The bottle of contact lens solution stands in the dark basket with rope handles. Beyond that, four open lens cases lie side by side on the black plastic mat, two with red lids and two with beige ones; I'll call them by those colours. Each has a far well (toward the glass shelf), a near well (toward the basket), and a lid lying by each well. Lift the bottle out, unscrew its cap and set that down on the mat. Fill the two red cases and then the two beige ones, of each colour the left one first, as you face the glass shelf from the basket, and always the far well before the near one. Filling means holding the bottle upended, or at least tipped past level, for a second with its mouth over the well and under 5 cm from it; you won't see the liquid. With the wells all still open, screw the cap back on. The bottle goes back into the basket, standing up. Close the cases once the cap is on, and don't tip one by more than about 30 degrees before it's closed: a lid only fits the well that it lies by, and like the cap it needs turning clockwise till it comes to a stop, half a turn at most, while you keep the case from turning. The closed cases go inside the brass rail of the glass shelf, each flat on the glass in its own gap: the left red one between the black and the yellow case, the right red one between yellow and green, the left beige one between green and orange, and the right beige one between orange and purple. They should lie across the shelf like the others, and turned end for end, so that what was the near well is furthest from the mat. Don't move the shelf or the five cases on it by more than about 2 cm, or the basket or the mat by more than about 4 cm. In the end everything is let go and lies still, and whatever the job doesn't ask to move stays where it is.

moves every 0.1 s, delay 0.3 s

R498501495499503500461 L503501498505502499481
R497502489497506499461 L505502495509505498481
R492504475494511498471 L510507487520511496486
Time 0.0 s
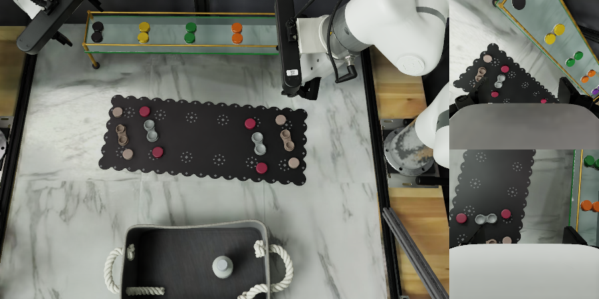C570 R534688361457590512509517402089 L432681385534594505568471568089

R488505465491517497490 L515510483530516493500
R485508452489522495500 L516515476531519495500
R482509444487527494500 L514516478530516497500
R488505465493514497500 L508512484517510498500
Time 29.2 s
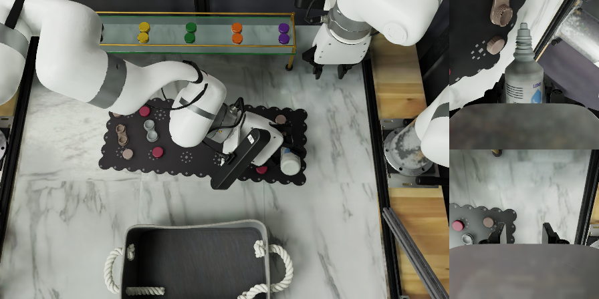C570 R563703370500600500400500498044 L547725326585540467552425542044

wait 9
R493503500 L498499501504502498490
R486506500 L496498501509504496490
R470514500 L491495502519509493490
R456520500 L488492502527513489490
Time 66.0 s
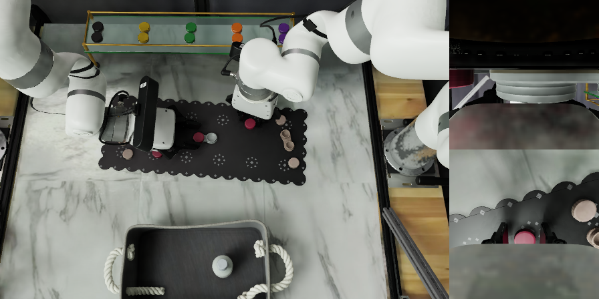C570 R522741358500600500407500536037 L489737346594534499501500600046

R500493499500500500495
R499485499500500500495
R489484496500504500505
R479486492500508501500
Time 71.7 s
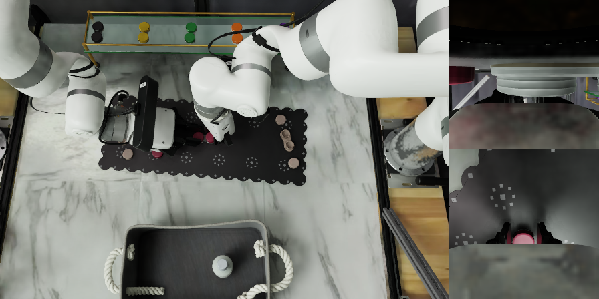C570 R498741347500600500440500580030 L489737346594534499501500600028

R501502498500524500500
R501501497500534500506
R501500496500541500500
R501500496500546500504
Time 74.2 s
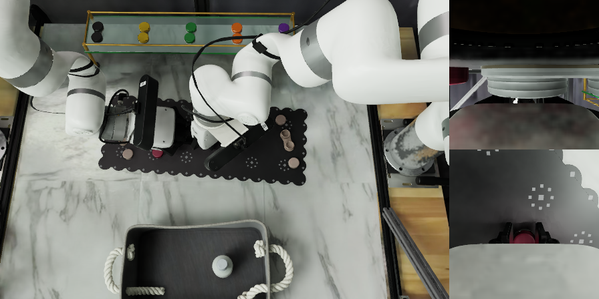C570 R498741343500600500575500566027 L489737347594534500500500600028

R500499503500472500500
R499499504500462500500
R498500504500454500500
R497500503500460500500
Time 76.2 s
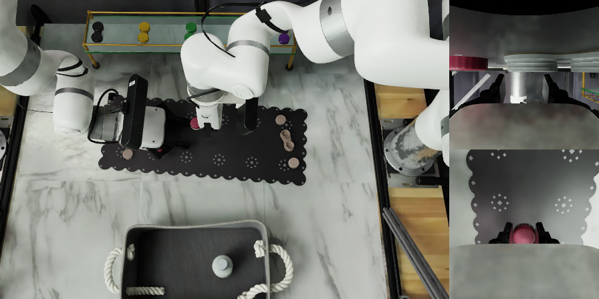C570 R496723350502600500507500600027 L481735346594534499501500600052

R471467550500537502500 L497500501
R470475554501539502500
R469483556501541501500
R468495558500541500500
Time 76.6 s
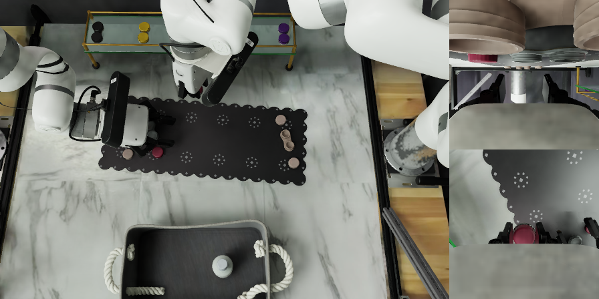C570 R487710367502600500553500585027 L474734347594535499501500600052

R468502557501541501500
R472506550501535501500
R476505541500529501500
R483513528500520501500
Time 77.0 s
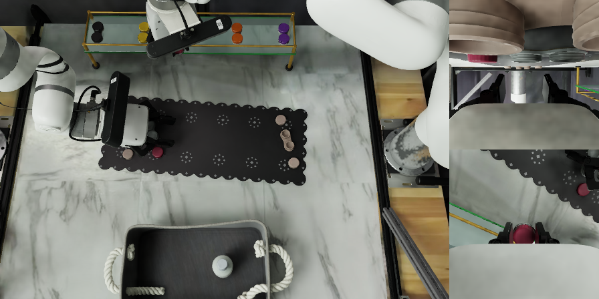C570 R476705391501600500593499536027 L474734347594534499501500600052

R489523518501511501500
R496529507500505500500
R499529502
R501522499
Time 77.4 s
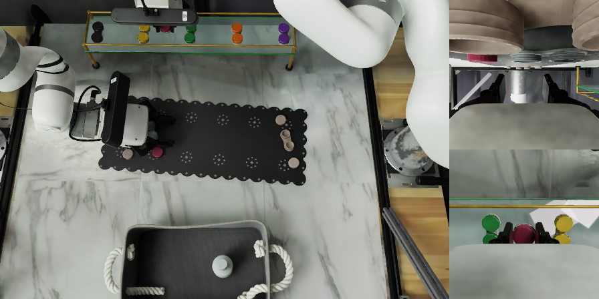C570 R467710406500600500600500498027 L474734347594534499501501600052

R502516498
R500507499
R500503499
hold
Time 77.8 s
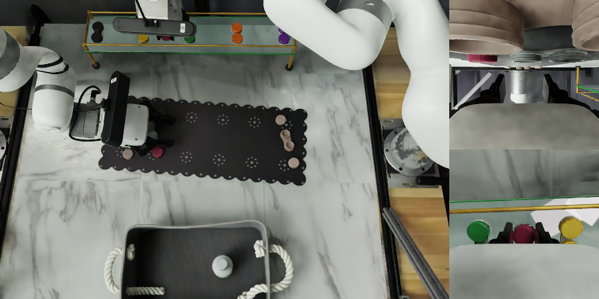C570 R467720407500600500600500495027 L474734347594534499501501600052

hold
hold
R500499499500500500514
R500499500500500500513
R500492500500500500510
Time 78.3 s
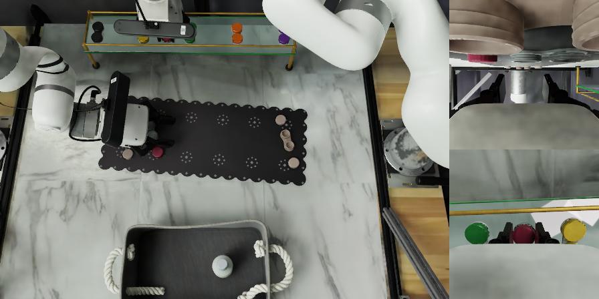C570 R467721407501600500600499495027 L474734347594534499501501600052

R500484500
R504476496
R508472493
R524483480
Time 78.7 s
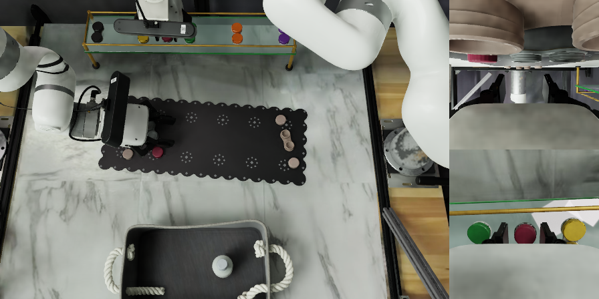C570 R467721407501600500600499495039 L474734347594534499501501600052

R537495470
R551503460
R555503458
R557506456499498499500
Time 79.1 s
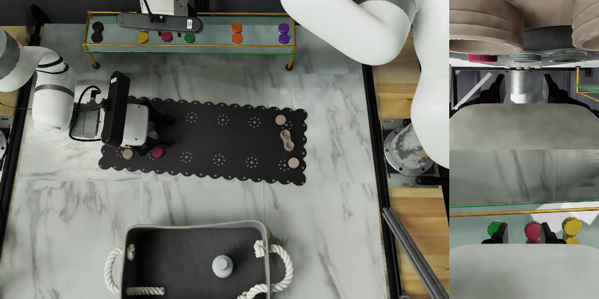C570 R473711402499600500600501495040 L474734347594534499501501600052

R557509457500497499500
R557518459500494498500
R554525462499491498500
R553533464499489498500
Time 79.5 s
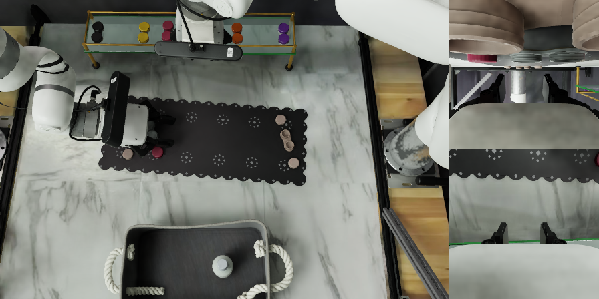C570 R491712387499600500600501496040 L474734347594534499501501600052

R552537466500487499500
R548536469500487499500
R545533471499489498500
R532524480499492498500
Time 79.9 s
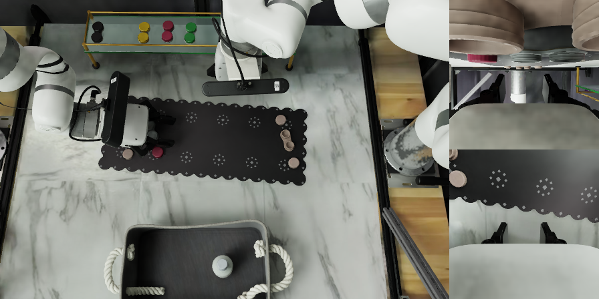C570 R514722370499600500599501511040 L474734347594534499501501600052

R521515488500495498500
R509506494
R504502498
hold
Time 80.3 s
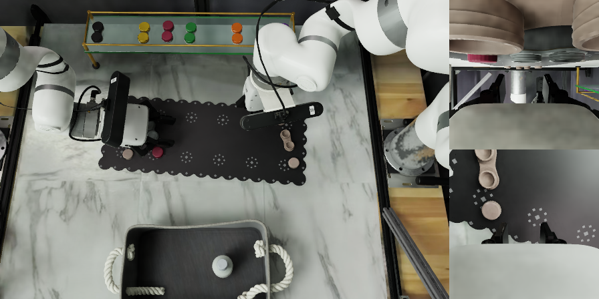C570 R528733361500600500597500525040 L474734347594534499501501600052

hold
R506501494
R511501488
R525503475
R534505465
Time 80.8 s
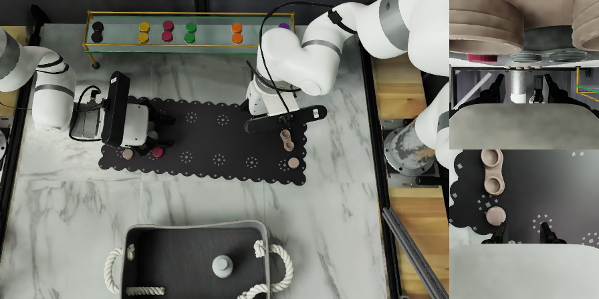C570 R530735359501600500596499527040 L474734347594534499501501600052

R531508470
R523509479
R513512490
R505515497
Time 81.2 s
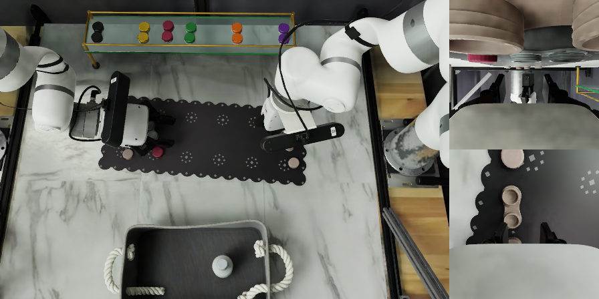C570 R538736350500600500596500526040 L474734347594534499501501600052

R502510500500500500473
R502503500500500500473
R501500500500500500481
R500500500500500500493
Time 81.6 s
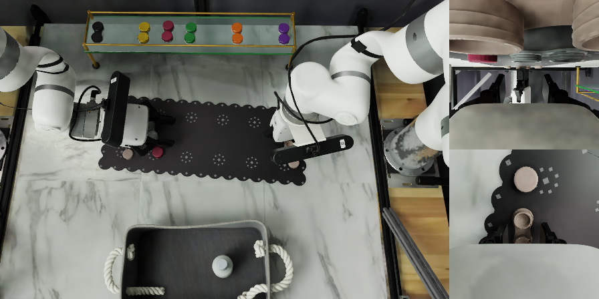C570 R544740345500600500596500527040 L474734347594534499501501600052

R500492500500500500493
R500484500500500500493
R490483500500495500490
R481485501500489500490
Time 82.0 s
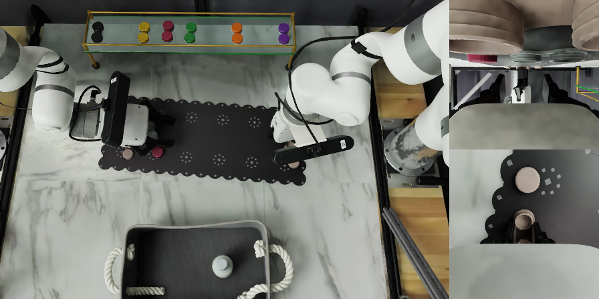C570 R545741345500600500596500527020 L474734347594534499501501600052

R465491502500478501504
R453497502500470501500
R442501502500464500490
R433501502500458500490
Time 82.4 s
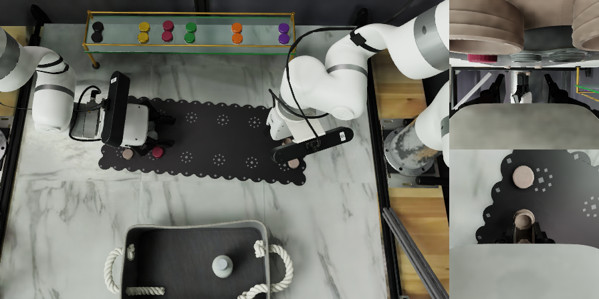C570 R539735345501600500591499541020 L474734347594534499501501600052

R431500502500458500504
R431499502499458501500
R441500502499466501490
R452500502500474501490
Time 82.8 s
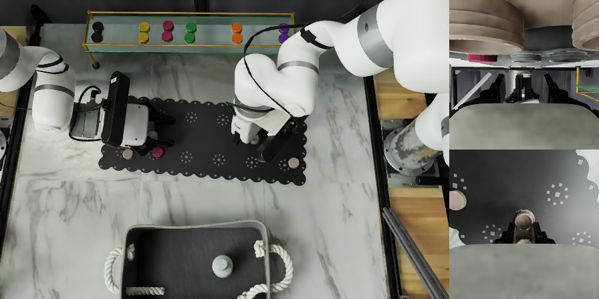C570 R519735345501600500560499580020 L474734347594534499501501600052

R469506501500483501504
R482512501500492501500
R494516500500496500500
R499515500500499500490
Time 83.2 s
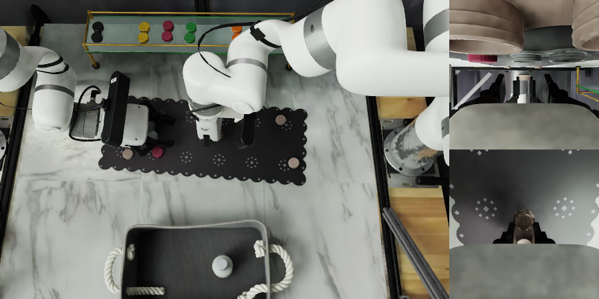C570 R494736346501600500507500600020 L474734347594534499501501600052

R501509500
R501504499500500499504
hold
hold
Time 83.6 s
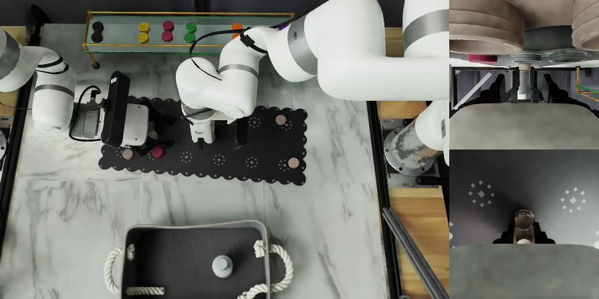C570 R491741346500600500501500600020 L474734347594534499501501600052

R500500500500500500490
hold
R500499500500500500521
R500499500500500500521
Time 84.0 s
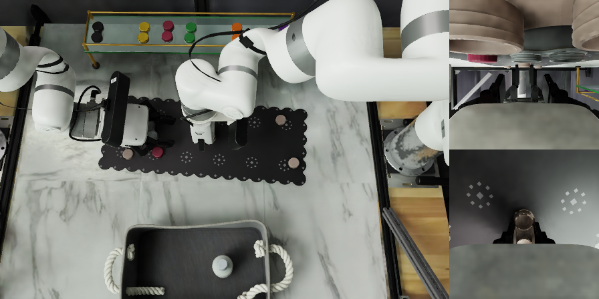C570 R492741346500600500501500600020 L474734347594534499501501600052

R500492500500500500516
R500485500500500500505
R509483498500496501500
R519486495500491501500
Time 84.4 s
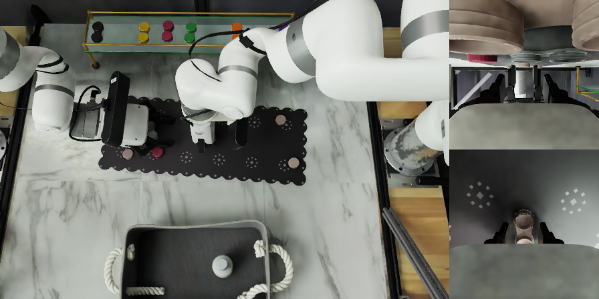C570 R492741346500600500501500600035 L474734347594534499501501600052

R539494490500485500500
R553498486500480499500
R564501484500477499500 L505501500501501500494
R567501484500475500500 L510502500501501500494
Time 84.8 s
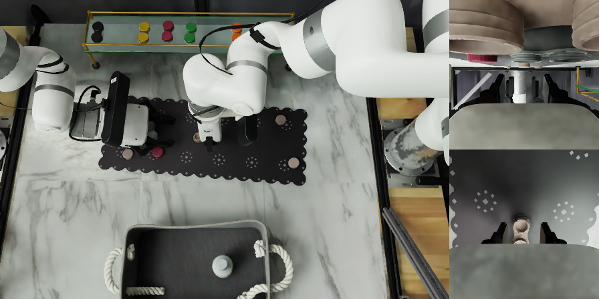C570 R497735345500600500491500600040 L474734347594534499501501600052

R570502483500475499500 L518504500
R569501483500475499500 L523505500
R562501485500478499500 L525505499
R555501487500481499500 L524505499
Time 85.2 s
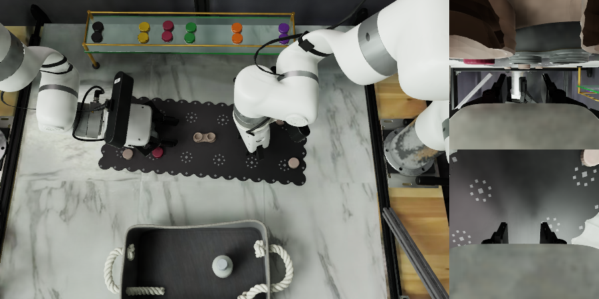C570 R522735338500600500456500590040 L476734347594535499501500600047

R538501491500487500500 L520504499
R523501495500492500500 L516503499
R511500498500496500500 L509501499
R503500499 L503500500
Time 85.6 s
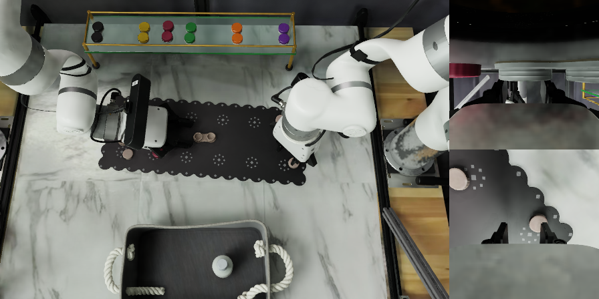C570 R545735332501600500430501572040 L485737347594535499502500600047

hold
hold
hold
hold
